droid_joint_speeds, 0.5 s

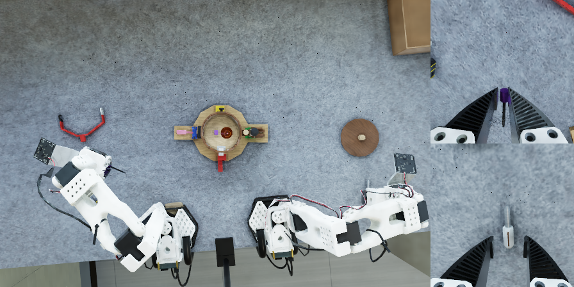R joints 86 13 7 70 -12, 16 -333 27, 0 0 -100, -17 -99 0, 23. L joints -39 -9 17 81 -64, 149 219 68, 3 -1 -100, 88 -47 3, 7. Camera 156 -9 696, 1 1 -100, -10 -100 -1

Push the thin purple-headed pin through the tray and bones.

[0.00, 0.00, 0.00, 0.00, 0.00, 0.80, -1.26, 0.30, -0.25, -0.08, 0.50, 1.00]
